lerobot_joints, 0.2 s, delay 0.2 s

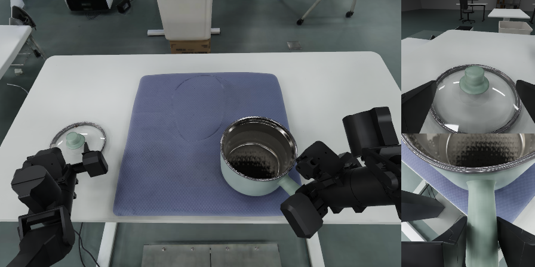R joints 7 80 82 -75 -20 -28, 277 -160 118, 24 37 -90, 62 -77 -15, 25. L joints 16 82 33 35 0 0, 406 369 66, 93 27 -25, 28 -96 0, 86. Camera 88 17 612, 56 3 -83, 2 -100 -3
{"right_j1.pos": 6.7, "right_j2.pos": 80.2, "right_j3.pos": 82.0, "right_j4.pos": -74.5, "right_j5.pos": -19.6, "right_j6.pos": -27.7, "right_grip.pos": 29, "left_j1.pos": 16.5, "left_j2.pos": 82.2, "left_j3.pos": 33.3, "left_j4.pos": 34.6, "left_j5.pos": -0.2, "left_j6.pos": 0.2, "left_grip.pos": 100}

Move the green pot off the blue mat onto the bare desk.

{"right_j1.pos": 5.6, "right_j2.pos": 79.7, "right_j3.pos": 82.0, "right_j4.pos": -76.3, "right_j5.pos": -19.8, "right_j6.pos": -29.7, "right_grip.pos": 62, "left_j1.pos": 16.5, "left_j2.pos": 82.2, "left_j3.pos": 33.3, "left_j4.pos": 34.6, "left_j5.pos": -0.2, "left_j6.pos": 0.2, "left_grip.pos": 100}
